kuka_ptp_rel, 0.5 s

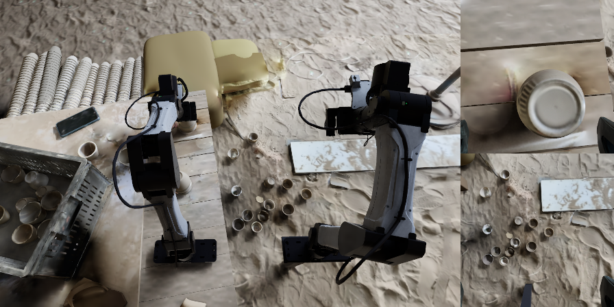R joints -12 77 99 -84 -6 -11, 274 -253 307, 47 0 -88, 0 -100 0, 98. L joints 5 110 82 -31 0 0, 478 250 93, 51 5 -86, 8 -100 0, 93. Camera -115 50 892, 47 1 -88, -1 -100 -2

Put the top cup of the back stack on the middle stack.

L: PTP_REL {A1 6.37, A2 -16.69, A3 -12.57, A4 0.33, A5 0.28, A6 0.00}
L: GRIP(94.0)
